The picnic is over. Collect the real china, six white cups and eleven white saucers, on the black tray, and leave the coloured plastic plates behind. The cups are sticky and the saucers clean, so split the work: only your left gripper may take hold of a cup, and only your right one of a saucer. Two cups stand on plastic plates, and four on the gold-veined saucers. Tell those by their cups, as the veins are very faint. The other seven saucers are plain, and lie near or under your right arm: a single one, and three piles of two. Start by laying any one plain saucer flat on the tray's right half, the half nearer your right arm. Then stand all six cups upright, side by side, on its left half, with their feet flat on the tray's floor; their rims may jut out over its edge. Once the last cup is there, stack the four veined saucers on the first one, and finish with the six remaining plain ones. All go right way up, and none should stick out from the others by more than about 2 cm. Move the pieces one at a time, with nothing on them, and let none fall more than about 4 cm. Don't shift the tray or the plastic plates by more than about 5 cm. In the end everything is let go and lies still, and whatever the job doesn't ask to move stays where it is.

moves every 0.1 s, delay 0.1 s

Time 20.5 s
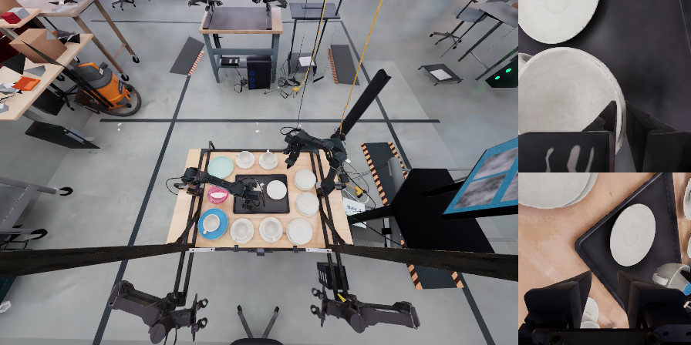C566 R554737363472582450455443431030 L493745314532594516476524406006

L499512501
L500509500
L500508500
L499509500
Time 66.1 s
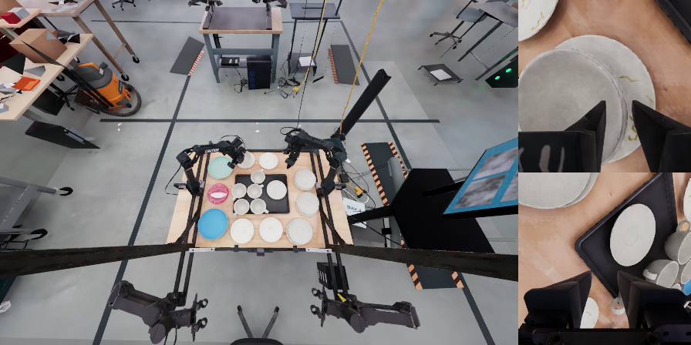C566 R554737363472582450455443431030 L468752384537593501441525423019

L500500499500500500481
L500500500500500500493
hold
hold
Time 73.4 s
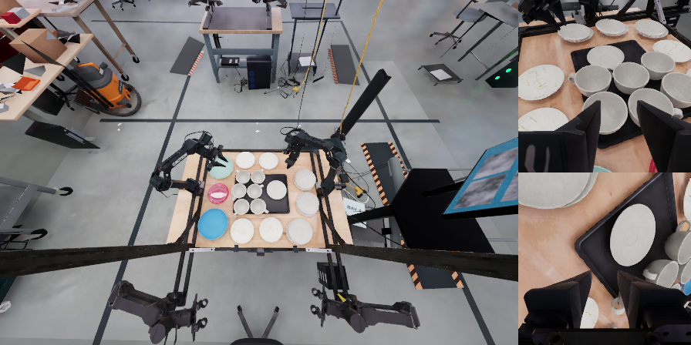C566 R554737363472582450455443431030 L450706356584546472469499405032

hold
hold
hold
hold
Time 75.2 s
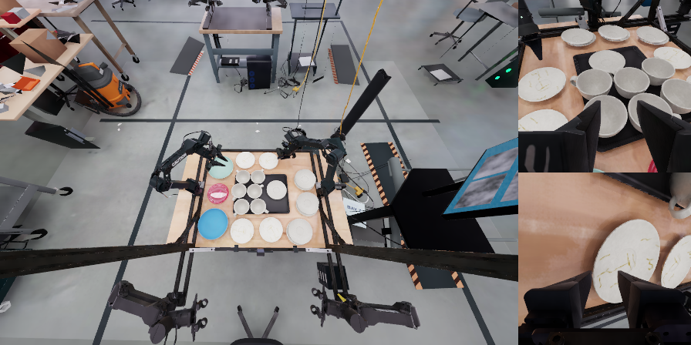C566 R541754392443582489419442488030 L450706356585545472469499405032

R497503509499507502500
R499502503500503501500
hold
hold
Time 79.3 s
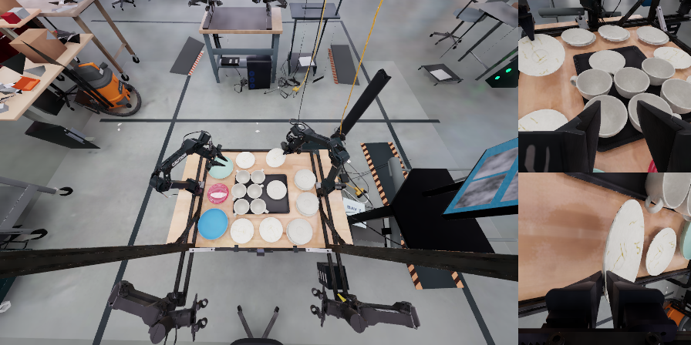C566 R547740385443579477423439479003 L450706356585545472469499405032

R500518453495474505498
R503517450494473506498
R505514450494474508498
R505510453494476510498
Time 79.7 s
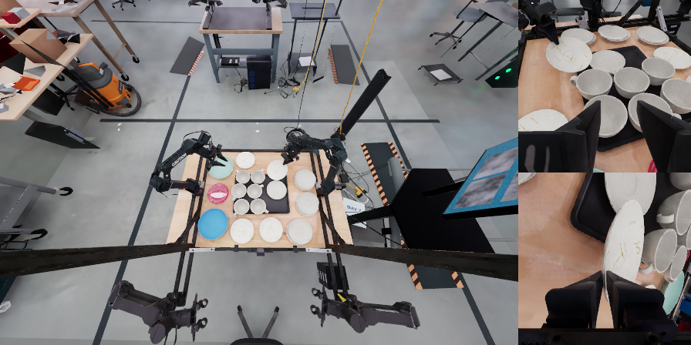C566 R548746367448572454439431461003 L450706356585545472469499405032

R506507458495480510498
R506504465495484509498
R505503473495488507498
R503501484497493505498
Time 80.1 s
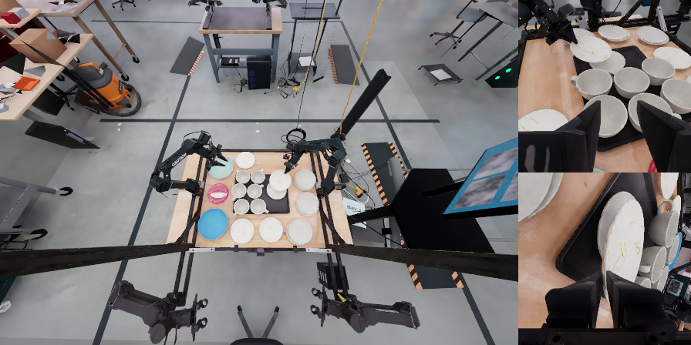C566 R550748353453562438458422454003 L450706356585545472469499405032

R501501494499497502498
hold
hold
hold
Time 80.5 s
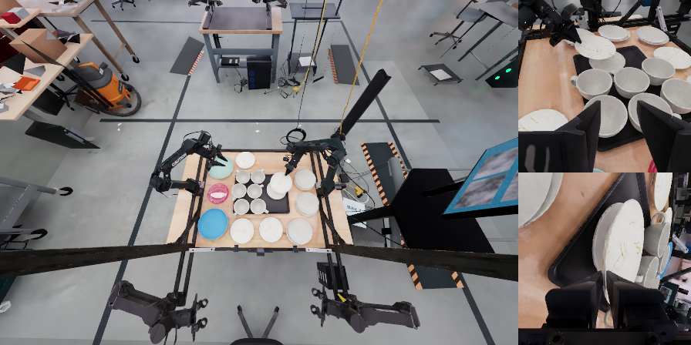C566 R550748352453561436461420453003 L450706356585545472469499405032

hold
R496502494
R491505488500500499498
R489507484
R488507486501500499498
R489508485501500498498
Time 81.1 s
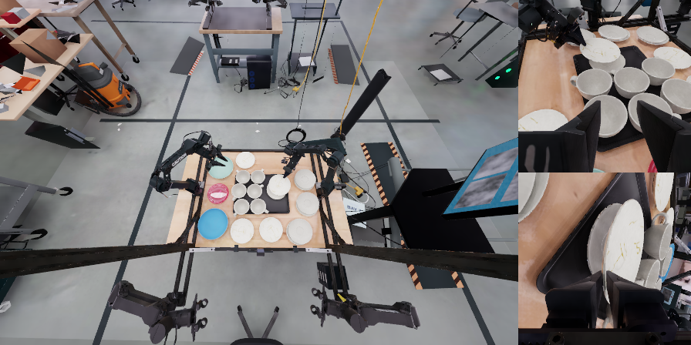C566 R546750346454562436460421453003 L450706356585545472469499405032

R489508485
R493509490
R496511495
R499509498
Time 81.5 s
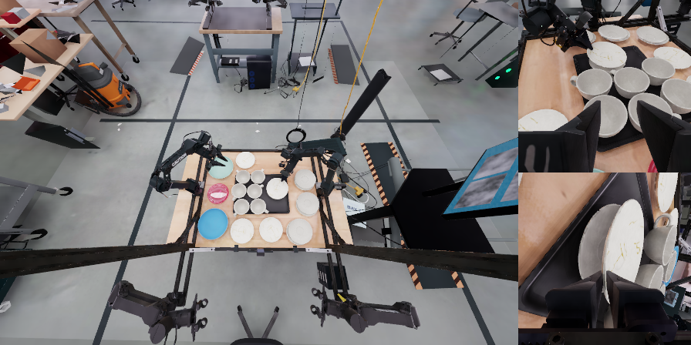C566 R543754342455563436459422452003 L450706356585545472469499405032

R500507499
R499504499505501496514
R499504498509500493507
R498505498511500491509
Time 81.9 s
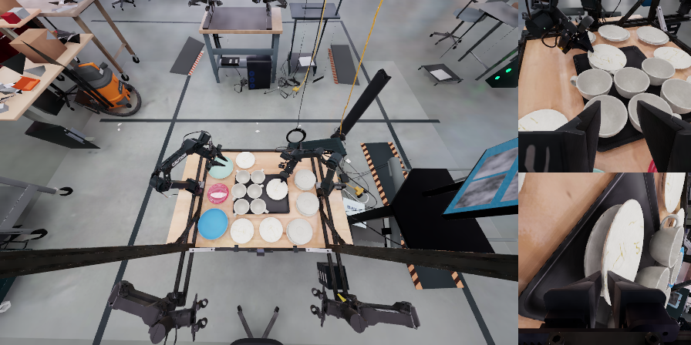C566 R543756341458568440454427449012 L450706356585545472469499405032

R499508499512500491500
R501503501513500491508
R503497503512500491506
R504491507508500495510
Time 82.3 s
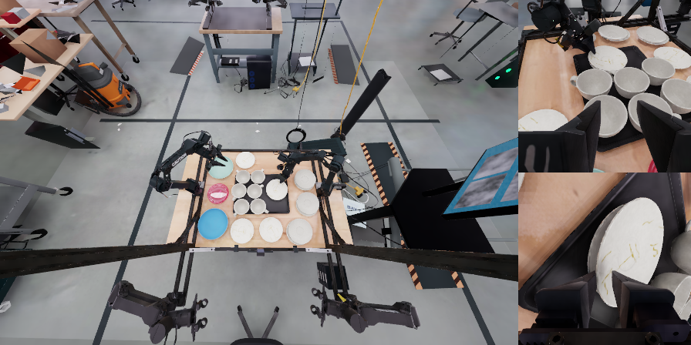C566 R543757342467582453447443437019 L450706356585545472469499405032

R506488509503500498507
R506472508500500500508
R506457507
R504470503
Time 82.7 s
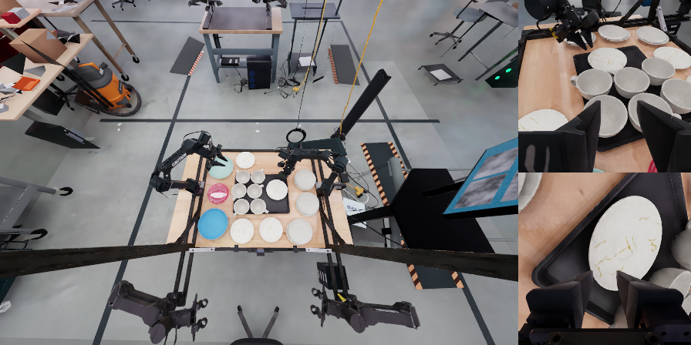C566 R545746346468583455446445436030 L450706356585545472469499405032

R501491500
hold
hold
hold
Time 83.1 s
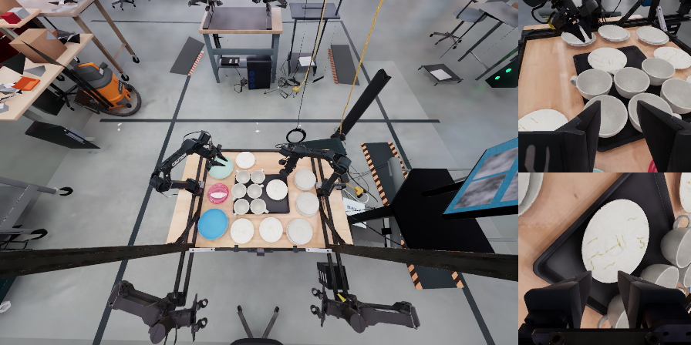C566 R546743345469583454447445436030 L450706356585545472469499405032

R499502498
R493504491501499499500
R487507480502498498500
R480509470503498498500
R477511461503498498500
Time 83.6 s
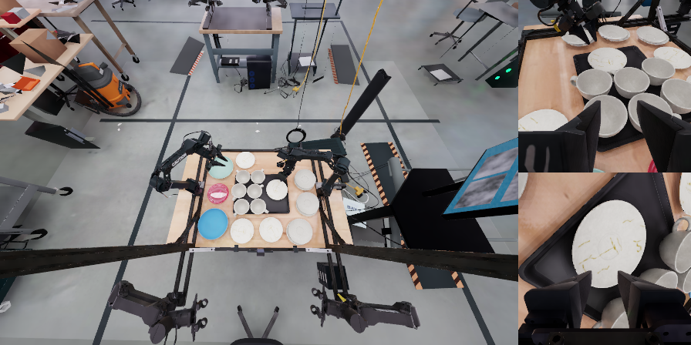C566 R541745338471585456447447433030 L450706356585545472469499405032

R476513450502497498500
R477513442502497499500
R481513436502497500500
R485511433501497501500
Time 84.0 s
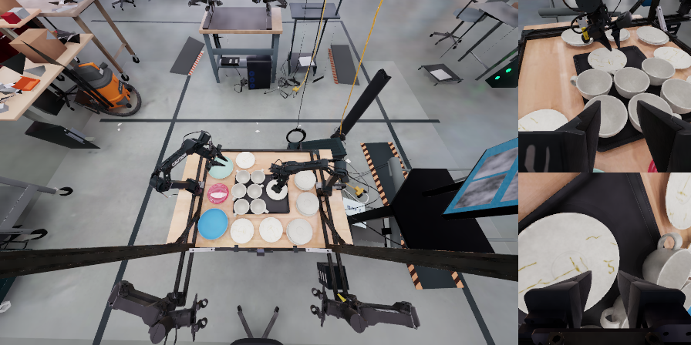C566 R532750316474587458449450429030 L450706356585545472469499405032

R491510431
R498508433499498501500
R502507439498498502500
R505505448497498502500
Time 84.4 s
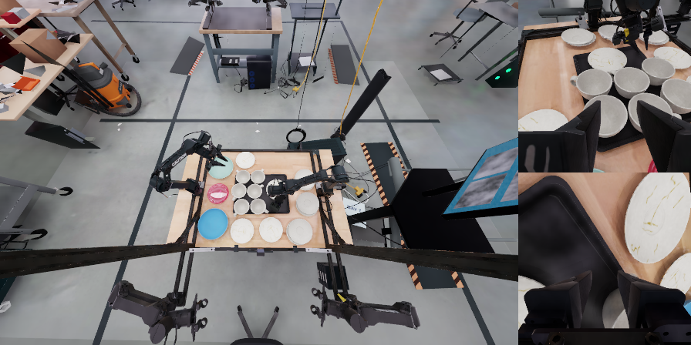C566 R530754289474586456453449428030 L450706356585545472469499405032

R505504461
R505503477
R502502491
hold
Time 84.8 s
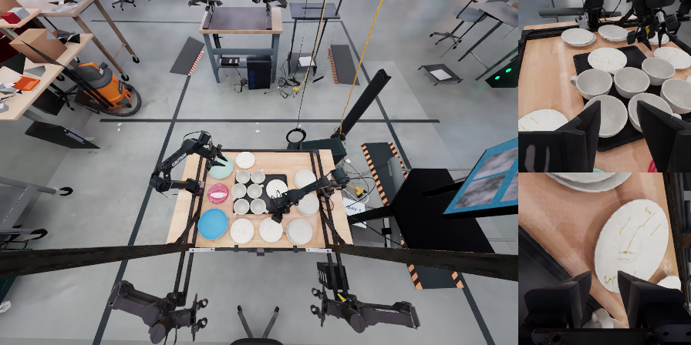C566 R532755278473585455454447428030 L450706356585545472469499405032

hold
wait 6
R500507500
R500513500
R500515500
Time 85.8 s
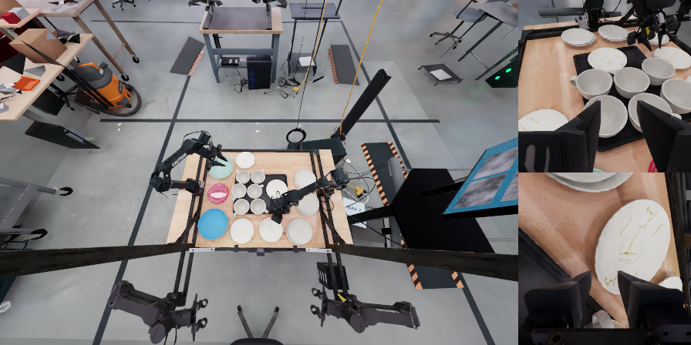C566 R532758278473585455454447428030 L450706356585545472469499405032

R499513499
R497511495
R495508491
R494506492499500500490
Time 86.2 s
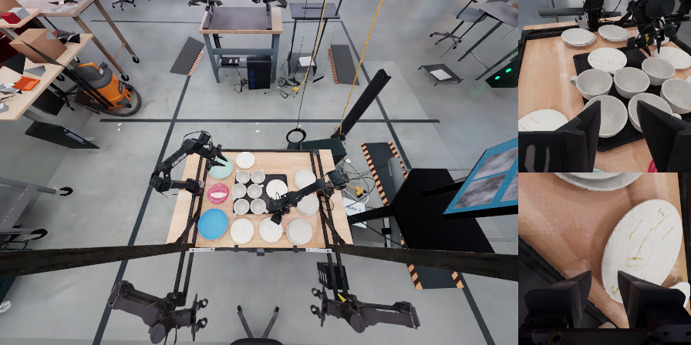C566 R531762276473585455454448428030 L450706356585545472469499405032

R495506493499500500490
R499504498500500500483
R501503502500500500488
R502503503500500500484
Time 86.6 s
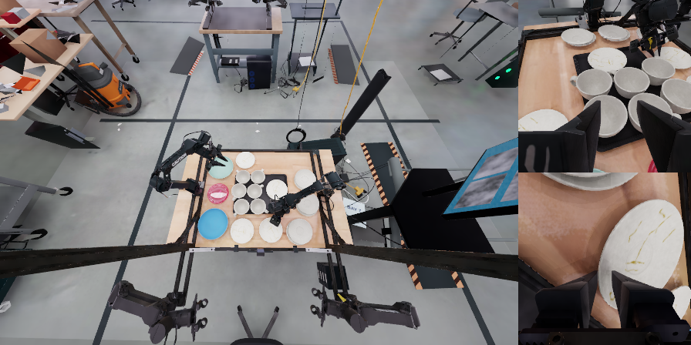C566 R530764275474585454454447429013 L450706356585545472469499405032

R501502503500500500488
R502495502500500500488
R502487502501500500489
R502471503
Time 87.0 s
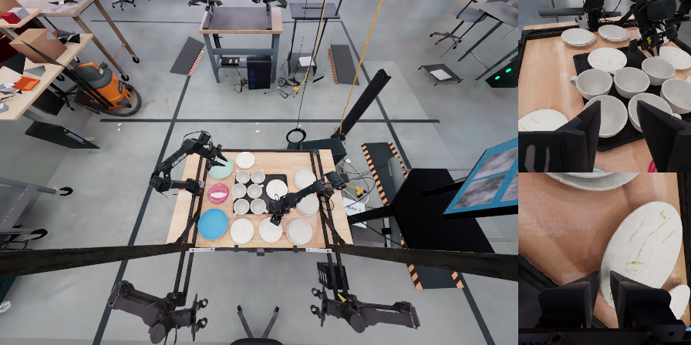C566 R530762275473584453455446429010 L450706356585545472469499405032

R502460506500500500491
R503454507500500500493
R504454508
R504453507
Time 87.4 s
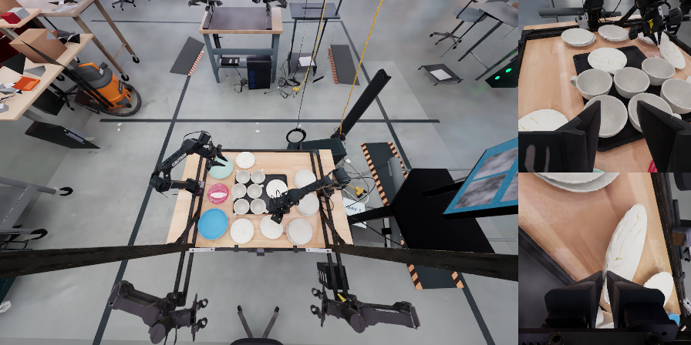C566 R532745278474585455454448428004 L450706356585545472469499405032

R503453506
R504453506
R504453506
R504452506
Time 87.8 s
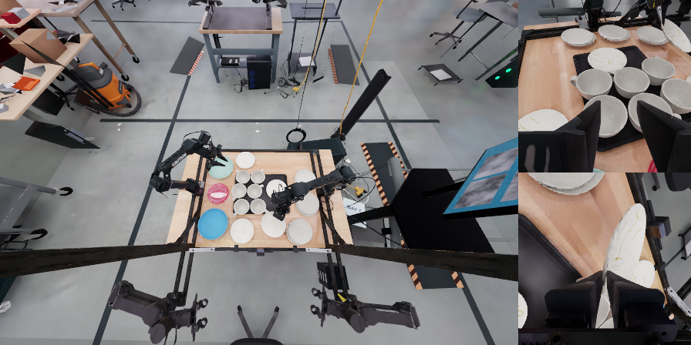C566 R533727280474585455454448428004 L450706356585545472469499405032

R504453506
R502472504
R501490501
hold
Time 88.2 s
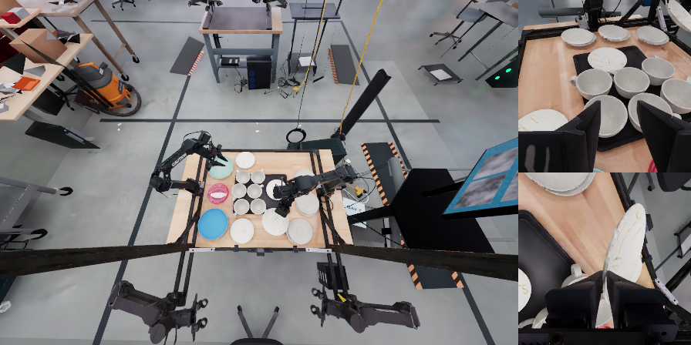C566 R533715282474585455454448428004 L450706356585545472469499405032

hold
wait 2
R499501503
R498506511
R495511522500500498497
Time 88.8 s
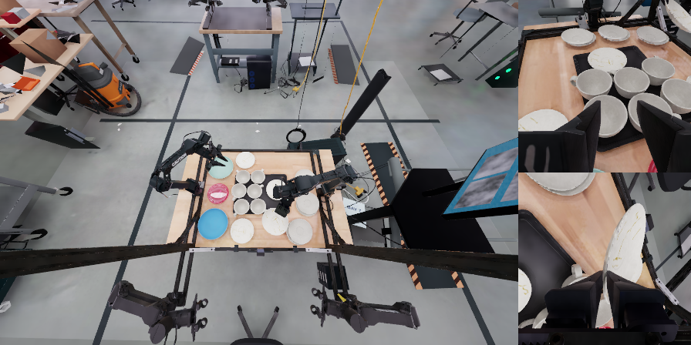C566 R533716284474585454454447429004 L450706356585545472469499405032

R495516532499499498497
R496519540498498498497
R498523547496498498497
R500523552495499499497
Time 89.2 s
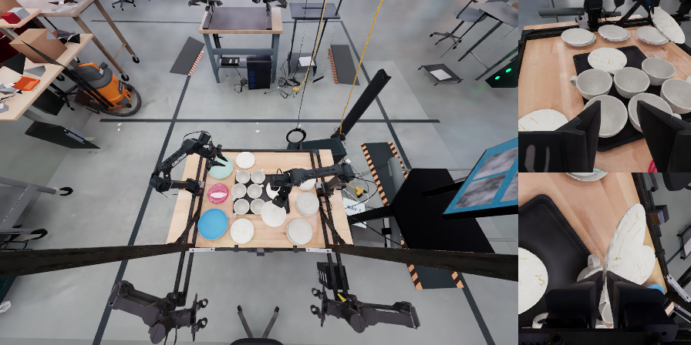C566 R531723299477584451453446430004 L450706356585545472469499405032

R505524554493500500497
R509523555492501502497
R512522553491502504497
R516519550491503505497
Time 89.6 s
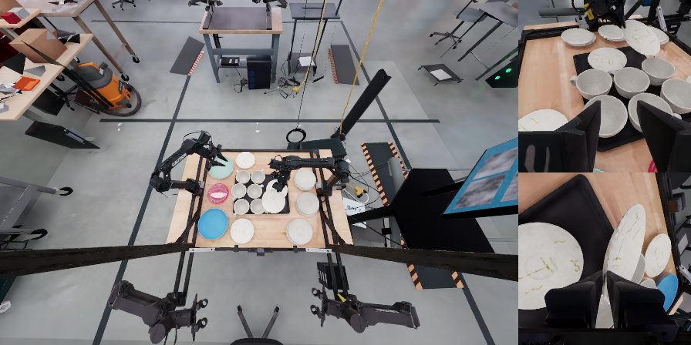C566 R535732321474578443453438437004 L450706356585545472469499405032

R519517546491504507497
R519514542491504509497
R518511536492505509497
R517508530493505509497
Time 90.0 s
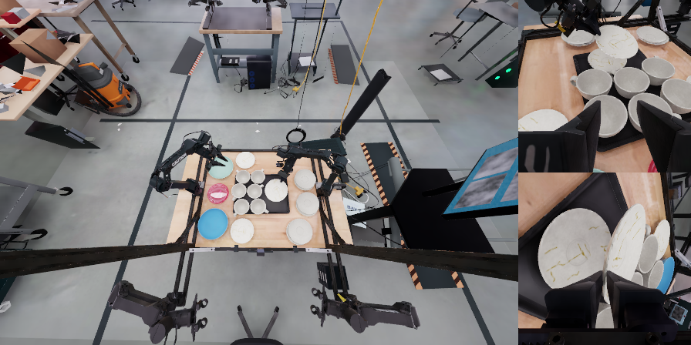C566 R542738339462567436458426447004 L450706356585545472469499405032

R515507523495505508497
R511505516497504506497
R507503509498503504497
R503501503
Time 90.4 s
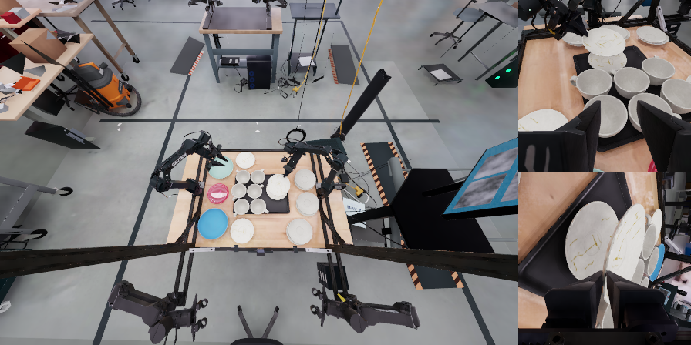C566 R547740346453560435461420455004 L450706356585545472469499405032

hold
hold
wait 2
R498510497502499501497
R496520494503499502497
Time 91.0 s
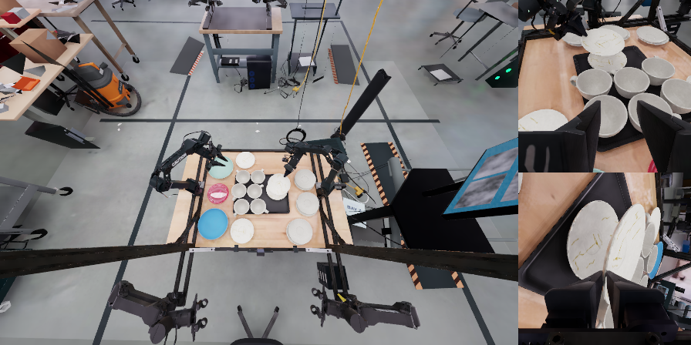C566 R546741345452559435462419454004 L450706356585545472469499405032

R496527492504499502497
R497527493504499502497
R497520494502500502497
R497515496
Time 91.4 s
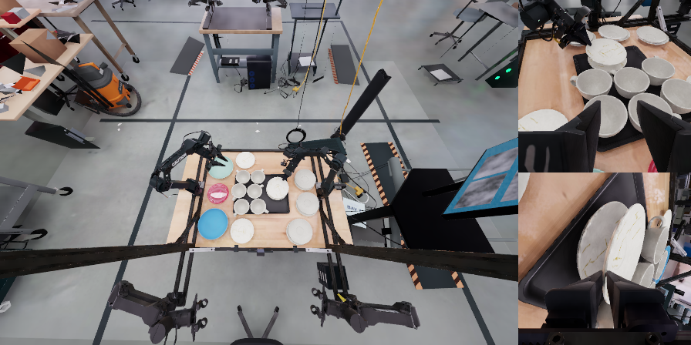C566 R545751343451561438466421449004 L450706356585545472469499405032

R499510499
R500506500
R499503499506499496514
R498503498511499492507
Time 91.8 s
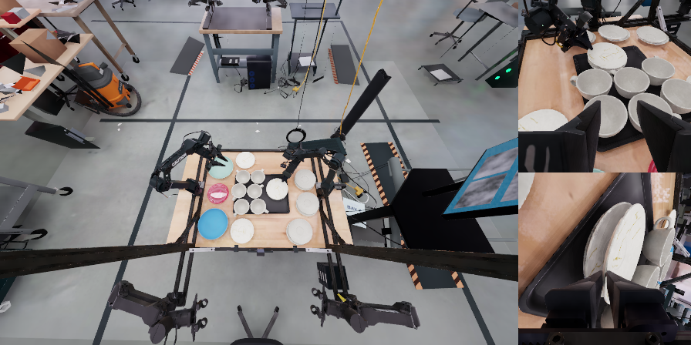C566 R545754342452563439465422448006 L450706356585545472469499405032

R499504499513500490509
R499506499513500490500
R501501501513500491507
R502496504513500491505
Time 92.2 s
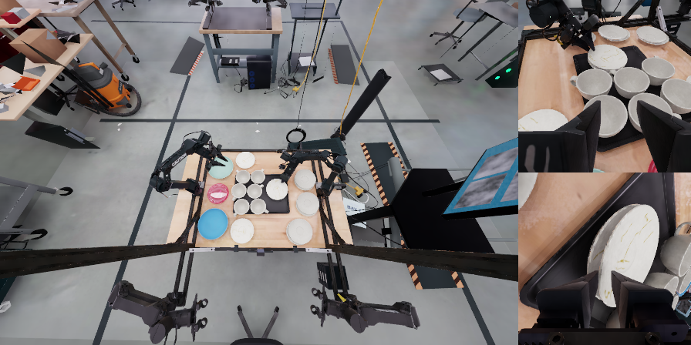C566 R544755342462579452455438435017 L450706356585545472469499405032

R505490507507501495509
R507488509502501498507
R508475510500500500508
R507463509501499500505
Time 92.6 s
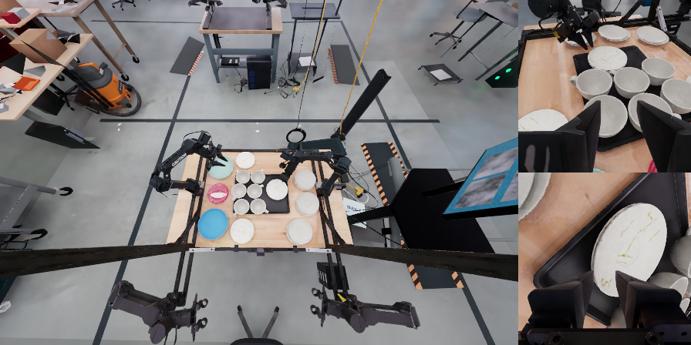C566 R546749345465583457452444432027 L450706356585545472469499405032

R507458509
R507458508
R507459509
R508458509
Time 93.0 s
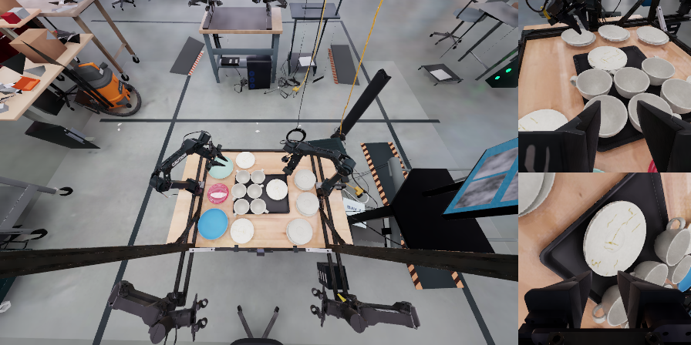C566 R549732349465583456452444432030 L450706356585545472469499405032

R508458509
R508458509
R504475506
R501493502
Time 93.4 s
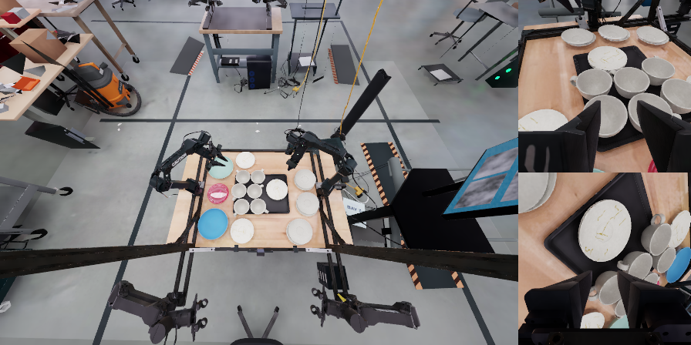C566 R552717352465583457453444432030 L450706356585545472469499405032

hold
hold
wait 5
R492498498504493502500
R485497497508487503500
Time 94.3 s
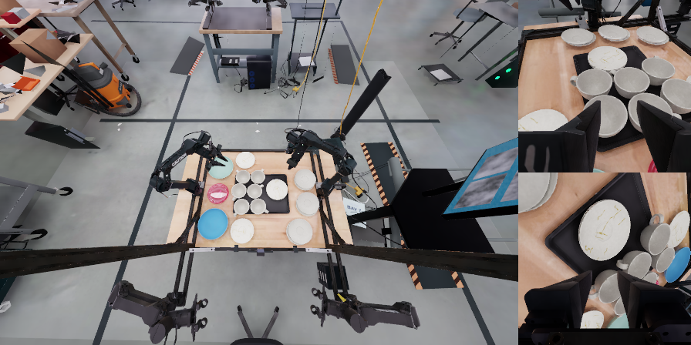C566 R551717352466584457454445430030 L450706356585545472469499405032

R480498496511483504500
R480501495511483504500
R480504494510483505500
R479504493509483505500
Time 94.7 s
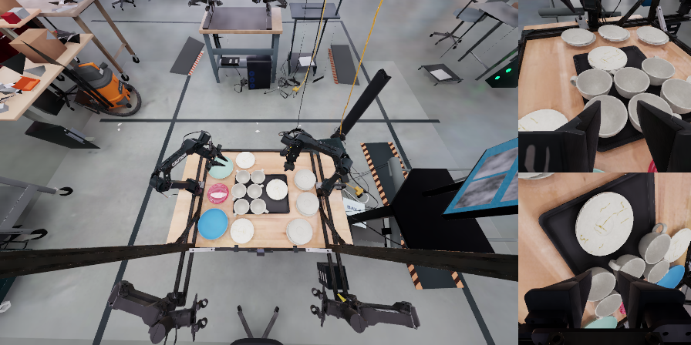C566 R543718350471588462476455414030 L450706356585545472469499405032

R478505492510483505500
R478506491510483505500
R478505490510484505500
R478505489510484505500
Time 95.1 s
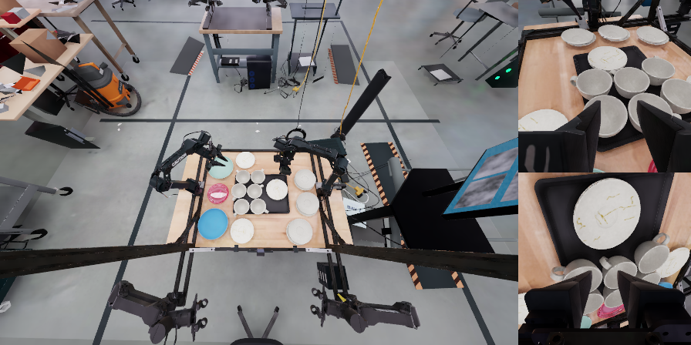C566 R534720346473591467501466406030 L450706356585545472469499405032

R478506487510483505500
R478506487509483505500
R478507486509483505500
R478507484509483505500
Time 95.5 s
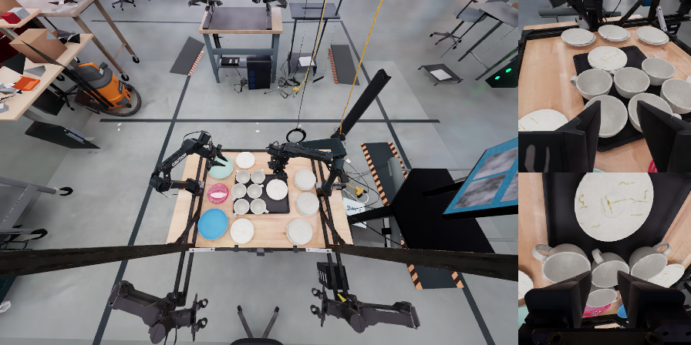C566 R525723341475593472525479406030 L450706356585545472469499405032

R477507482509483506500
R478507482509483506500
R479506481509483506500
R478507479510483506500
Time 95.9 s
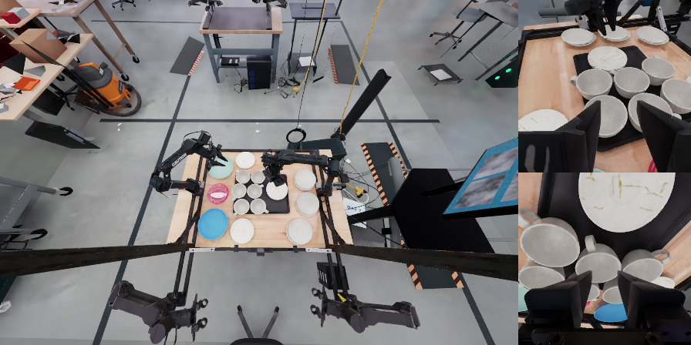C566 R516726333473594478548493413030 L450706356585545472469499405032

R479507477509483506500
R479507475509483506500
R480507475509483506500
R480507473509483507500
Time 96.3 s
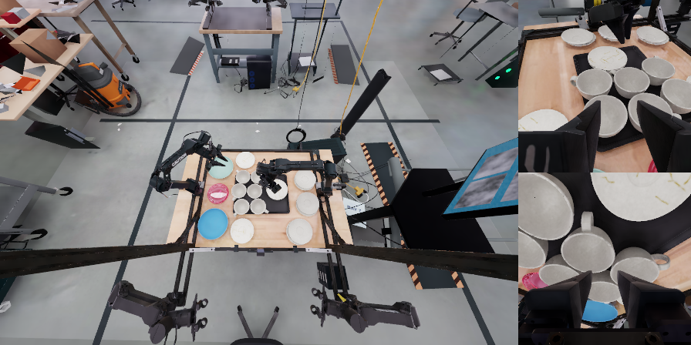C566 R508729324471594483568508427030 L450706356585545472469499405032

R481508471509483507500
R482508470509484507500
R483508470509484507500
R483507468508483507500
